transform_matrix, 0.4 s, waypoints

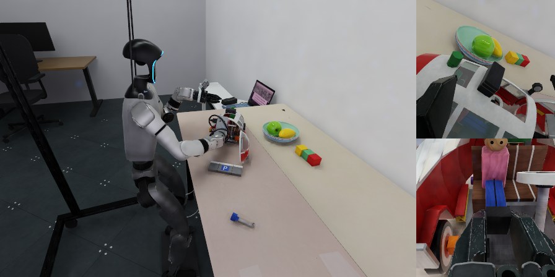R 362 43 56, 45 86 -24, 88 -47 -2, 18. L 350 118 195, 94 -29 -18, -16 -84 52, 81. Camera 69 -845 587, 20 83 -53, 97 -23 0
right matrix: 0.126 0.882 0.455 0.362 0.205 -0.472 0.858 0.043 0.971 -0.015 -0.241 0.056; gripper: 0.018
left matrix: 0.297 -0.160 0.941 0.350 0.457 -0.842 -0.287 0.118 0.838 0.516 -0.177 0.195; gripper: 0.081

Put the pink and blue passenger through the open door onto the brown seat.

right matrix: 0.116 0.886 0.448 0.361 0.214 -0.463 0.860 0.046 0.970 -0.004 -0.243 0.054; gripper: 0.000
left matrix: 0.295 -0.159 0.942 0.350 0.457 -0.842 -0.285 0.118 0.839 0.515 -0.176 0.195; gripper: 0.082
